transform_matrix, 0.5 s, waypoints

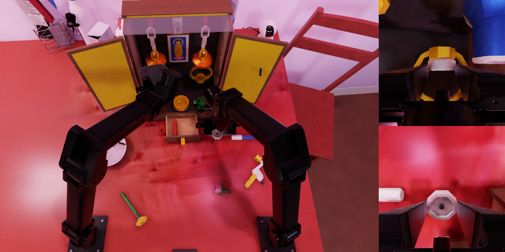R 357 -129 24, 0 0 -100, -3 100 0, 42. L 533 93 139, 85 18 -49, -22 98 -2, 40. Camera -5 -4 861, 43 -2 -90, 0 -100 2
right matrix: -1.000 -0.026 -0.003 0.357 -0.026 1.000 0.001 -0.129 0.003 0.002 -1.000 0.024; gripper: 0.042
left matrix: -0.478 -0.221 0.850 0.533 -0.127 0.975 0.183 0.093 -0.869 -0.020 -0.494 0.139; gripper: 0.040

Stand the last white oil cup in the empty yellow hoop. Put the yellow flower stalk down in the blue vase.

right matrix: -1.000 -0.027 -0.006 0.356 -0.027 1.000 0.001 -0.129 0.006 0.001 -1.000 0.025; gripper: 0.063
left matrix: -0.492 -0.218 0.843 0.531 -0.113 0.976 0.186 0.094 -0.863 -0.004 -0.505 0.139; gripper: 0.055
